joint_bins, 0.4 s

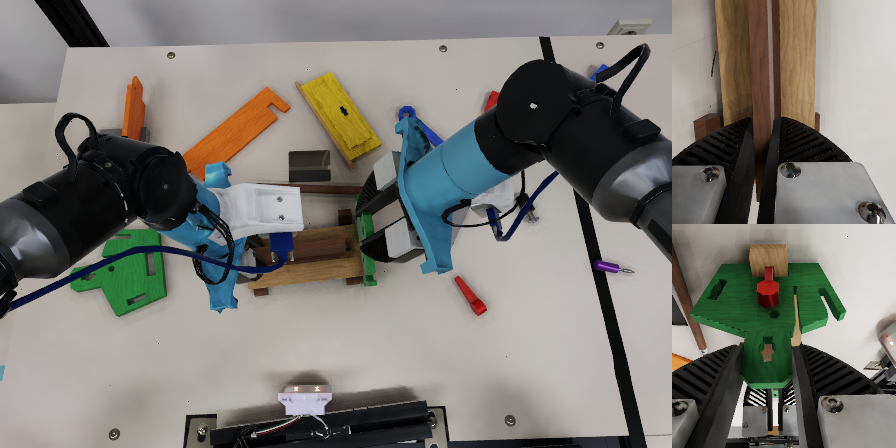R joints 14 96 -68 33 64 86, 285 -77 109, -4 50 -87, -100 -9 0, 32. L joints -32 100 -65 -15 52 63, 272 64 48, 1 -24 -97, -100 -9 1, 10. Camera 105 -31 619, 34 -1 -94, -3 -100 0

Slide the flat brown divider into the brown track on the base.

128 128 128 128 128 128 0 121 134 120 129 129 120 0
